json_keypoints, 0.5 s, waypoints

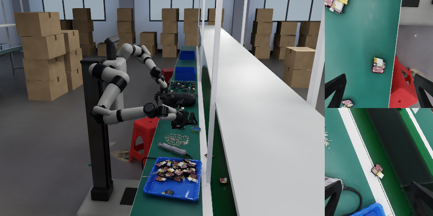R 492 -331 208, 59 54 -60, 81 -40 43, 89. L 299 190 135, 0 2 -100, -100 -3 0, 89. Camera 513 -1747 819, -11 93 -34, 99 12 0
{"right": {"points": [421.8, -396.1, 280.6, 447.8, -309.0, 185.2, 536.2, -352.6, 231.6]}, "left": {"points": [299.4, 188.4, 254.6, 244.7, 188.8, 134.6, 354.0, 191.9, 134.6]}}

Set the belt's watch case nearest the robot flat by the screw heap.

{"right": {"points": [440.7, -374.8, 236.6, 464.7, -280.3, 147.9, 552.3, -338.3, 176.7]}, "left": {"points": [301.2, 187.6, 255.8, 246.5, 188.0, 135.8, 355.8, 191.2, 135.8]}}
